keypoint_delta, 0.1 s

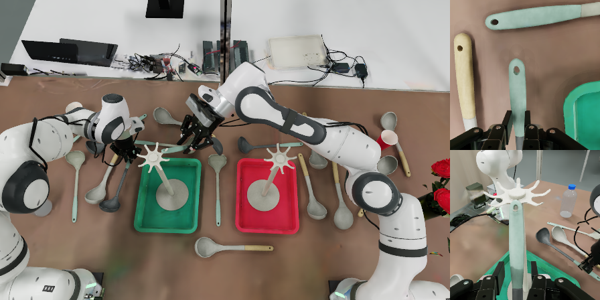R -126 904 427, -66 57 -49, -59 1 81, 37. L -407 1212 507, -7 96 -26, 98 1 -21, 19. Camera 1267, 1 91 42, 100 -2 0

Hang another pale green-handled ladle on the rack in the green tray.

R506494502500503504505503497 L516429446483506530522507530
